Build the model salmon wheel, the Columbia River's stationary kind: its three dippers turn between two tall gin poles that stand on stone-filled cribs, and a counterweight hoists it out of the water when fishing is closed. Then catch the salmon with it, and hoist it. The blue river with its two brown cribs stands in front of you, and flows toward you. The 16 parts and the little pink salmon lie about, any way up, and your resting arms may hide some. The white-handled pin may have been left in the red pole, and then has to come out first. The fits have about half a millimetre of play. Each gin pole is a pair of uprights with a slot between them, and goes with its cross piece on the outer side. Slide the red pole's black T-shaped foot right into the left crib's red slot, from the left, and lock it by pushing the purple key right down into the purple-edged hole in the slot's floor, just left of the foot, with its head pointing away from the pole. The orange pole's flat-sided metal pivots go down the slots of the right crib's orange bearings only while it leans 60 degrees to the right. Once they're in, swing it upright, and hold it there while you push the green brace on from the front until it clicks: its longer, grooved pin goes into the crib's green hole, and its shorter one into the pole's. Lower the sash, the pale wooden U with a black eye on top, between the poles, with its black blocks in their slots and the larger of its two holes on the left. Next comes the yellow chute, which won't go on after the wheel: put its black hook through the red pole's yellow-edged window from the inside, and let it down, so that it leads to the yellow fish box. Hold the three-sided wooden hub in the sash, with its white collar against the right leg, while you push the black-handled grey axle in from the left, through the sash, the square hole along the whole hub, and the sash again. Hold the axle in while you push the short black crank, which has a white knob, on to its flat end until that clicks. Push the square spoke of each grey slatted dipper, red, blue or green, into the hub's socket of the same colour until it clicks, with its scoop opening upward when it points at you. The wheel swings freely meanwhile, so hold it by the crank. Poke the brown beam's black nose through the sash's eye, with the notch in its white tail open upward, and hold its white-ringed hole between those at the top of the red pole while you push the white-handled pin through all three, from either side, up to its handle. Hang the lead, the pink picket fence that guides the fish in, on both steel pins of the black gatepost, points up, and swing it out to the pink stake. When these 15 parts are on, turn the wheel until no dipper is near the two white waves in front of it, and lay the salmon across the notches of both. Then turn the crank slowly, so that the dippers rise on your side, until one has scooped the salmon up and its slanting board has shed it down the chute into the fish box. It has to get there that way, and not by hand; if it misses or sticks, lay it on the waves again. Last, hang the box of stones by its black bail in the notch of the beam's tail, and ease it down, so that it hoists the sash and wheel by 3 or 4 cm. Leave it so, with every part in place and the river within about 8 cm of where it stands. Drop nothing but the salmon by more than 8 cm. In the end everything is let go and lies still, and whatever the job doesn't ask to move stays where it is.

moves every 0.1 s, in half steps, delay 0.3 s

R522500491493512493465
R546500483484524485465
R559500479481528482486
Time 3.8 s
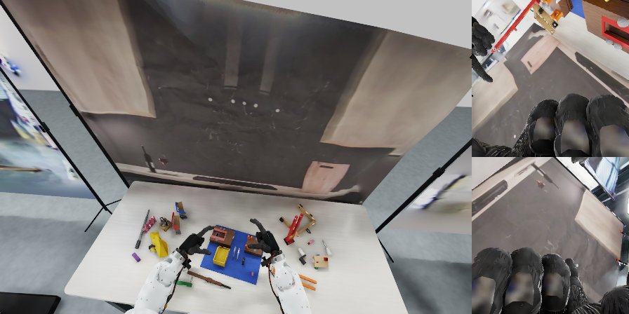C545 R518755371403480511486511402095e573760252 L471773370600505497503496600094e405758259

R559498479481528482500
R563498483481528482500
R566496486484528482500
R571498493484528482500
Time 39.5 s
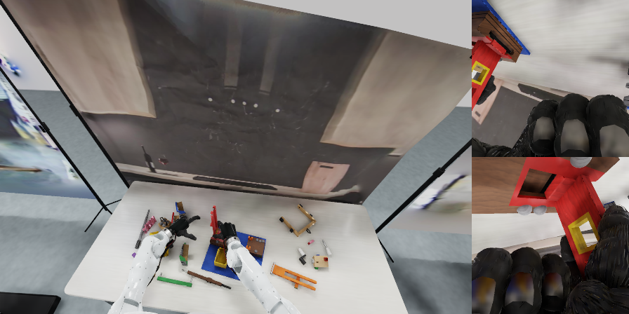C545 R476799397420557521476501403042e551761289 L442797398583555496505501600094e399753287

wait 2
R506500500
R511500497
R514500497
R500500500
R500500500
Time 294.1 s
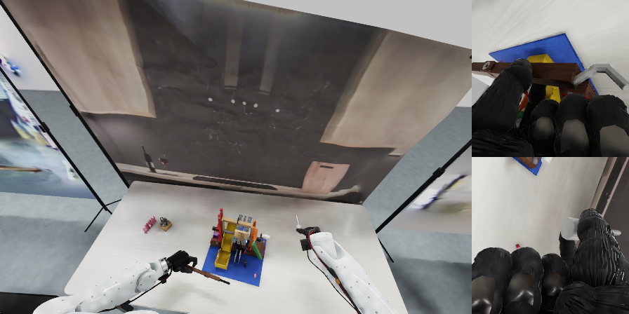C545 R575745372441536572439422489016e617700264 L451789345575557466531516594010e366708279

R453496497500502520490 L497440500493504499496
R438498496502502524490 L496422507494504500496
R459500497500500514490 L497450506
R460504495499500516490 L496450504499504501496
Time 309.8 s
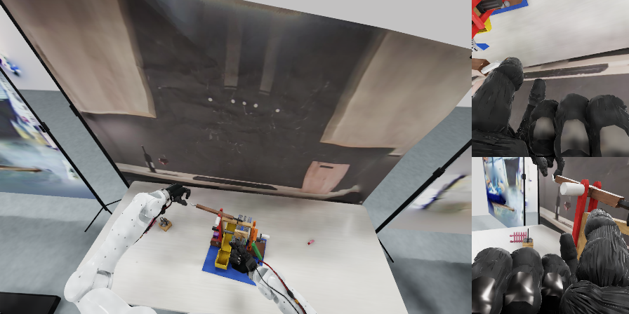C545 R500754362474461589573432491027e593748261 L440735405562578494497511599022e377714305

R532538498489506503500 L466538501497486503500
R541546498485508507500 L453542508500478503500
R552560497480510506500 L442556508500474506500e497516480
R534540496487506502500 L465538502499484504500e500516489
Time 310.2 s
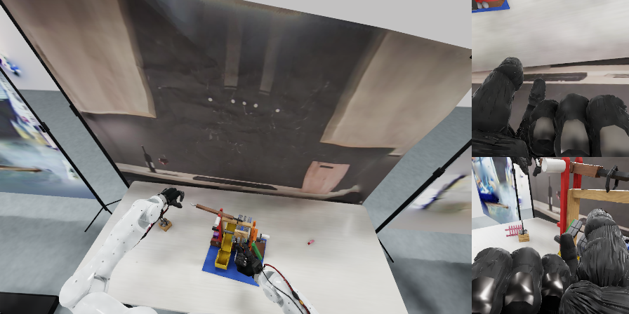C545 R508763362481469593575434494027e595745257 L432743407561579502483510598023e375715301

R532538498490506502500 L468536502499484501500
R541546498486508506500e500496480 L456542508500478503500
R552558497482510507500 L445556508499474504500
R535538498489508503500 L463538504499484504500
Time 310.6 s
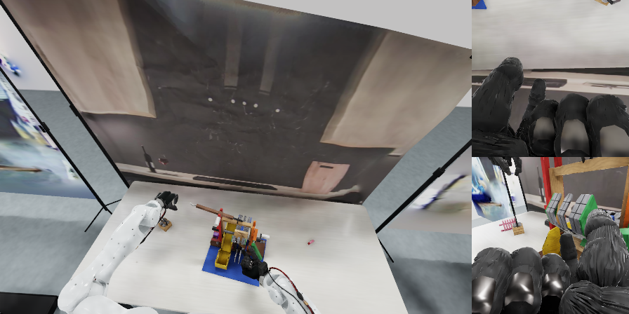C545 R515771362487478597578437496027e597743254 L423751408558581511469510595023e375717298

R513516498 L463538504500484503500
L453544508500478503500
L444558507499474504500
L466538504500484503500
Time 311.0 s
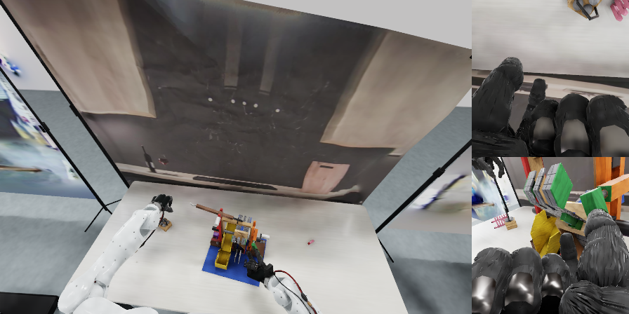C545 R523779361493486599580439497027e597743251 L415758410554582519456508589023e375719297

L468538502499484501500
L455544507500478503500
L445556508499474504500
L466538504497484503500
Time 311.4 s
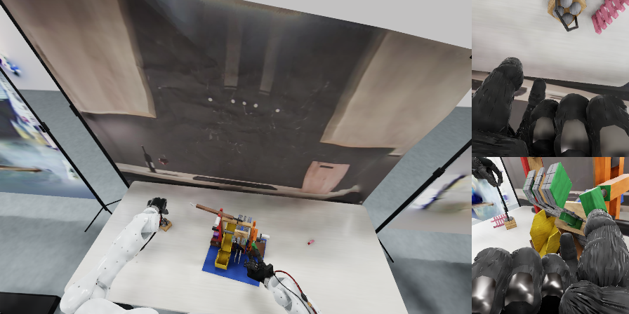C545 R523779361493486599579439497027e597743251 L407766411549583526444507582023e376721296

L466536504499484504500
L453542508502478504500
L446556507499474504500
L468540502499484501500
